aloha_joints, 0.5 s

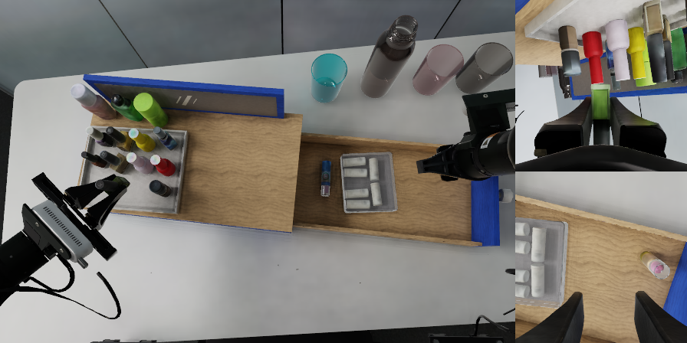R joints 3 96 -62 2 51 -5, 337 -288 142, 15 4 -99, 9 -100 -3, 36. L joints 35 87 -29 94 -65 -33, 309 264 217, 66 -64 -39, 73 68 13, 16. Camera 196 -1 780, 22 6 -97, -4 -100 -7
[0.619, 1.517, -0.504, 1.646, -1.130, -0.574, 0.16, 0.056, 1.679, -1.089, 0.029, 0.888, -0.079, 0.36]

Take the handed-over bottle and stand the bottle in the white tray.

[0.545, 1.724, -0.462, 1.485, -1.061, -0.440, 0.11, -0.054, 1.825, -1.160, -0.034, 0.874, 0.192, 0.37]
